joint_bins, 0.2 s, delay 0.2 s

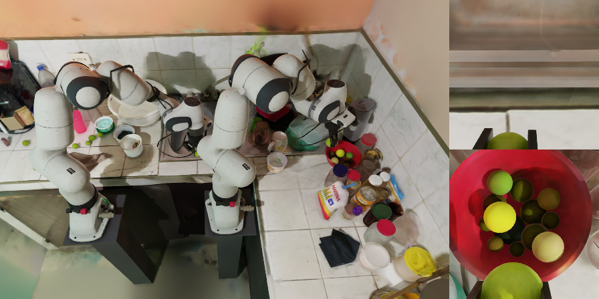R joints -47 7 -19 -133 -13 150 46, 223 -837 179, -6 -25 -97, -98 18 1, 44. L joints -35 24 -25 -126 16 146 -70, 270 -177 69, -1 -1 -100, -1 -100 1, 30. Camera -599 -267 1189, 62 -3 -78, -5 -100 0

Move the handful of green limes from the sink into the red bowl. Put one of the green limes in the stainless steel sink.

128 128 128 128 128 128 128 12 126 131 129 132 129 127 126 0
